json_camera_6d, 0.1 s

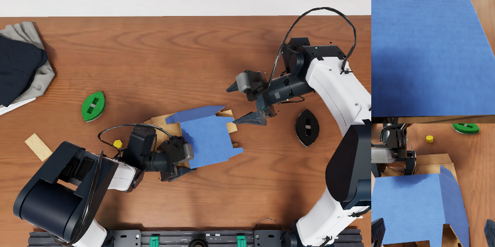R 125 -47 685, -84 28 47, -12 -93 34, 87. L 14 109 787, 85 6 52, 19 89 -42, 56. Camera 795, 0 -34 -94
{"right": {"position": [0.125, -0.047, 0.685], "rotation": [-0.537, -0.232, -0.811, -0.118, -0.931, 0.344], "gripper": 0.087}, "left": {"position": [0.014, 0.109, 0.787], "rotation": [0.485, -0.455, -0.747, 0.193, 0.889, -0.416], "gripper": 0.056}}

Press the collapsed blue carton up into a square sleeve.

{"right": {"position": [0.125, -0.047, 0.685], "rotation": [-0.537, -0.232, -0.811, -0.118, -0.931, 0.344], "gripper": 0.086}, "left": {"position": [0.011, 0.102, 0.787], "rotation": [0.481, -0.507, -0.715, 0.200, 0.858, -0.474], "gripper": 0.042}}
